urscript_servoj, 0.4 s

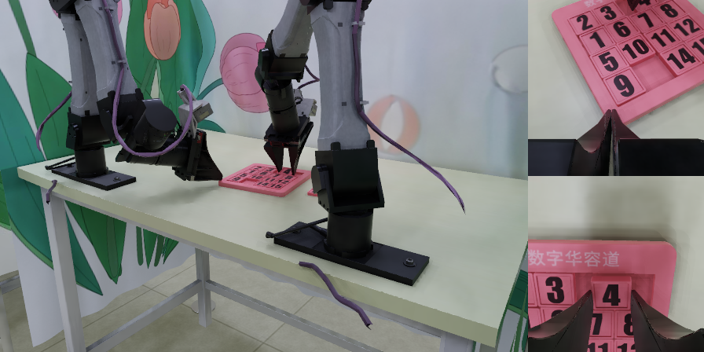R joints 51 104 65 -31 18 39, 256 -42 24, 44 6 -90, 15 -99 1, 30. L joints -97 94 20 27 -71 -44, 121 46 27, 91 -34 -24, -35 -93 -3, 0. Camera -529 -539 295, 78 55 -30, 58 -81 0
servoj([0.8889, 1.8225, 1.1382, -0.5446, 0.3134, 0.6819]) # right
rq_move(167) # right
servoj([-1.6937, 1.6373, 0.3417, 0.4682, -1.2345, -0.7719]) # left
rq_move(255) # left

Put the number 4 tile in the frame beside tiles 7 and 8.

servoj([0.8206, 1.9489, 1.2507, -0.7098, 0.1511, 0.6356]) # right
rq_move(200) # right
servoj([-1.6869, 1.6646, 0.3243, 0.4476, -1.0908, -0.7717]) # left
